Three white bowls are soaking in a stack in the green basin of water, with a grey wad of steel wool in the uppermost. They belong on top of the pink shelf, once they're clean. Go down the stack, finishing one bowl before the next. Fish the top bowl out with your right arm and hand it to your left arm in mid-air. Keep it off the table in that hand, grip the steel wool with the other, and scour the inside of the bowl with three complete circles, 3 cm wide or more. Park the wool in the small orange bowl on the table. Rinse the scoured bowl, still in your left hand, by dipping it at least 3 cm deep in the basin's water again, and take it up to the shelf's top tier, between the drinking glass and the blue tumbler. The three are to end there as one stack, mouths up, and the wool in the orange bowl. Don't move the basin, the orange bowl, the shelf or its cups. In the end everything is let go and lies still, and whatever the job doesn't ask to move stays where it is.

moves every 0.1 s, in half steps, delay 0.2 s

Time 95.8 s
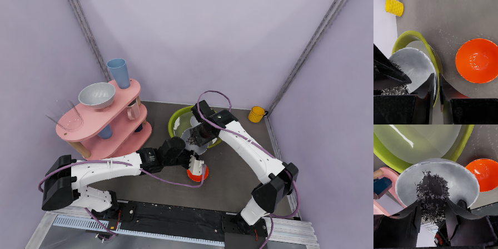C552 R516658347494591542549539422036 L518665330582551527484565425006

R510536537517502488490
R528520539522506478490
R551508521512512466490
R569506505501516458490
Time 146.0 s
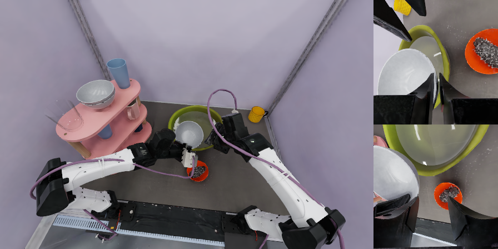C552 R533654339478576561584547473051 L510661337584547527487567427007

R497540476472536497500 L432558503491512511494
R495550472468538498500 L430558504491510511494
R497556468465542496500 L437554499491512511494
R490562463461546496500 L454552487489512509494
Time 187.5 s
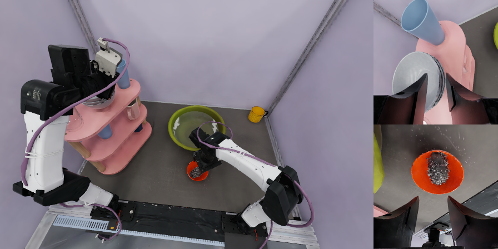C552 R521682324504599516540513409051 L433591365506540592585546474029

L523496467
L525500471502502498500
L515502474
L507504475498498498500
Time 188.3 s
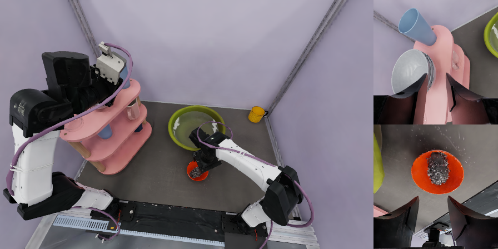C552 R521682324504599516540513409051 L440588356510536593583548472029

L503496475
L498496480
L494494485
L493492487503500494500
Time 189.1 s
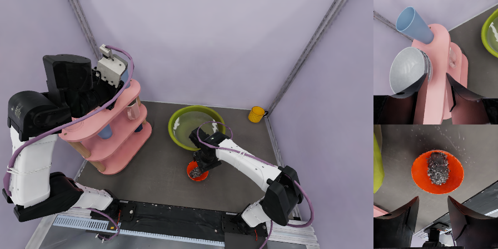C552 R521682324504599516540513409051 L441588353511536593583548472029

L509506505
L509506507
L507502507
L507500507
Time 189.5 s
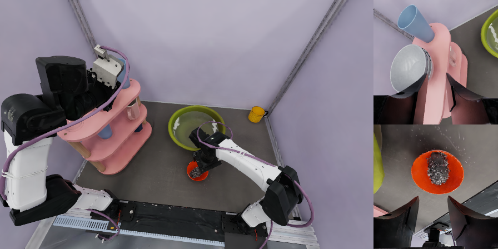C552 R521682324504599516540513409051 L440588352511535593584547472029

L507498505
L506498503
L504498504
hold
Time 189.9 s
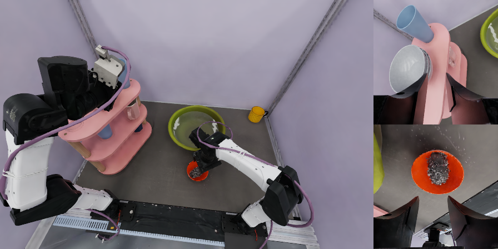C552 R521682324504599516540513409051 L440588352511535593584546472029

hold
hold
hold
hold
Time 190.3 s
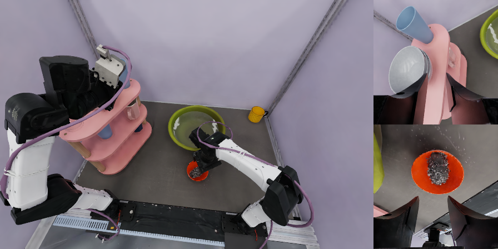C552 R521682324504599516540513409051 L441588353511535593584546472029

L498498498
hold
hold
hold
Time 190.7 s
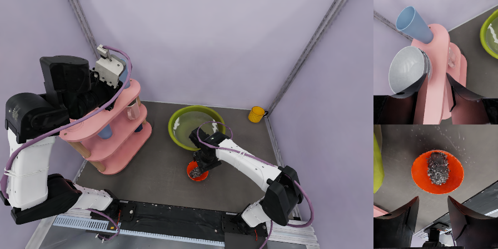C552 R521682324504599516540513409051 L441588353511535593584546472029

hold
hold
hold
hold
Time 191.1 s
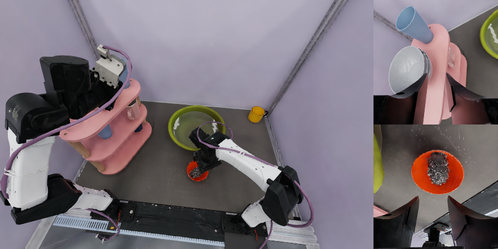C552 R521682324504599516540513409051 L441588353511535593584546472029

hold
hold
hold
hold
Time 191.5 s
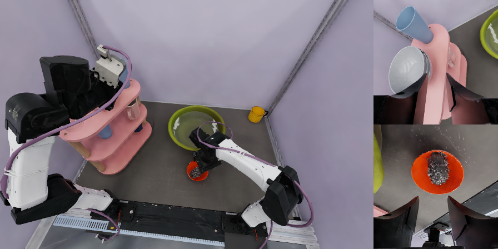C552 R521682324504599516540513409051 L441588353511535593584546472029

done
